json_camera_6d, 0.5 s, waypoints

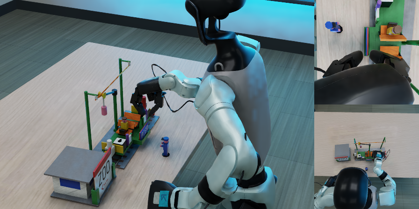R -33 29 1488, -8 96 26, -94 -16 29, 13, tips -10 72 124, -9 92 122, -47 42 56. L 50 232 1212, 41 14 90, -87 -23 43, 32, tips 12 59 127, 12 99 130, 46 40 54. Camera 861, 0 -87 -50
{"right": {"position": [-0.033, 0.029, 1.488], "rotation": [-0.319, 0.220, -0.922, -0.944, -0.156, 0.289], "gripper": 0.013, "thumb": [-0.010, 0.072, 0.124], "index": [-0.009, 0.092, 0.122], "middle": [-0.047, 0.042, 0.056]}, "left": {"position": [0.050, 0.232, 1.212], "rotation": [-0.268, 0.963, -0.027, -0.873, -0.231, 0.429], "gripper": 0.032, "thumb": [0.012, 0.059, 0.127], "index": [0.012, 0.099, 0.130], "middle": [0.046, 0.040, 0.054]}}

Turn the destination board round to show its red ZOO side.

{"right": {"position": [-0.036, 0.076, 1.501], "rotation": [-0.320, 0.215, -0.923, -0.944, -0.154, 0.291], "gripper": 0.020, "thumb": [-0.010, 0.073, 0.124], "index": [-0.008, 0.091, 0.122], "middle": [-0.047, 0.042, 0.056]}, "left": {"position": [0.050, 0.232, 1.212], "rotation": [-0.267, 0.963, -0.027, -0.873, -0.230, 0.430], "gripper": 0.039, "thumb": [0.012, 0.059, 0.127], "index": [0.012, 0.098, 0.130], "middle": [0.046, 0.040, 0.054]}}
